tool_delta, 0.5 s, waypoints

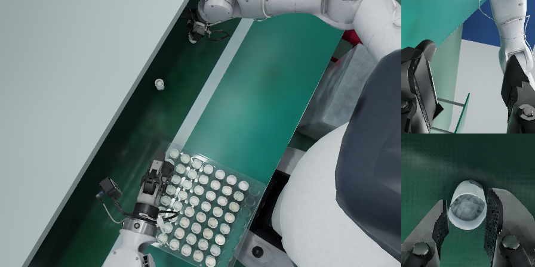R -27 971 518, -34 94 7, 19 0 98, 28. L -93 736 70, 23 24 94, -3 -97 26, 46. Camera 1011, 0 98 18, 100 0 0

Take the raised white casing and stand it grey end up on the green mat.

R513495462500499500472 L495495515500500500501
